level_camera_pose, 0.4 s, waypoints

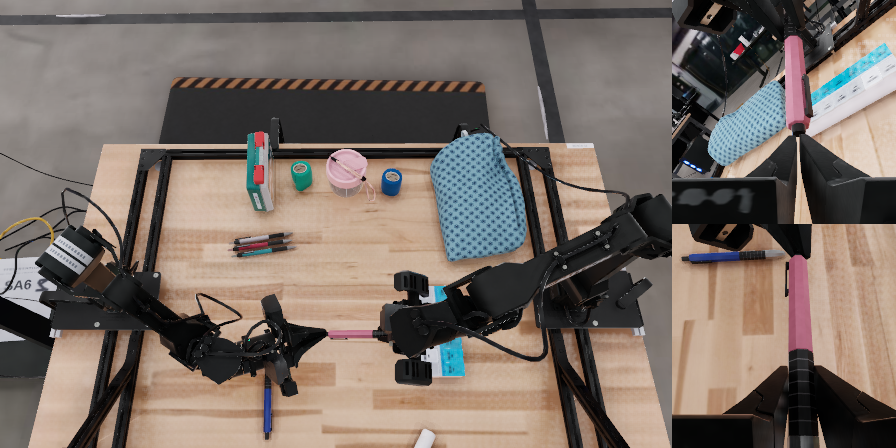R 73 859 195, -59 81 5, 4 -3 100, 13. L -41 894 203, 94 14 31, 13 69 -71, 0. Camera 1044, -1 90 43, 100 1 0
R518715299441581505504497600013 L490724301594514531513569429000

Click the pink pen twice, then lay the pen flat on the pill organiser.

R518715299442581504503497600000 L489724301594514531514569429000
